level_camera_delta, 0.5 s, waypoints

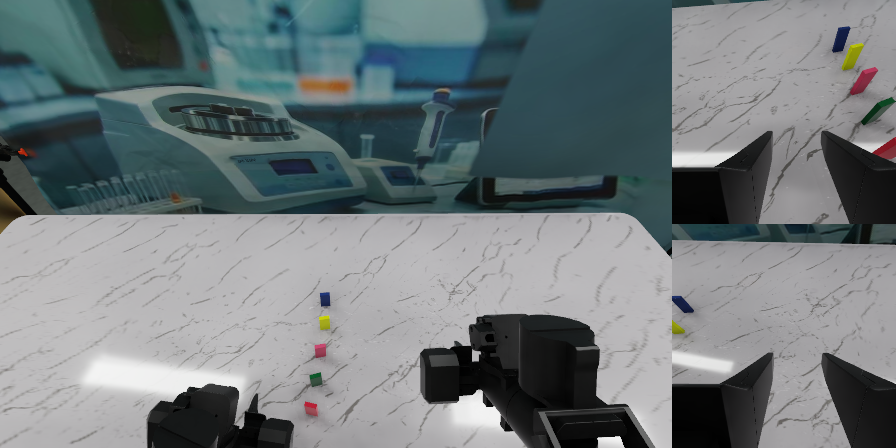R 192 475 203, -4 66 75, 100 1 4, 36. L -148 545 155, 10 60 80, 99 2 -13, 36. Camera 619, -1 72 69, 100 1 0

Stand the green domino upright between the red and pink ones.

R500500500500500500502 L437493481490494498501
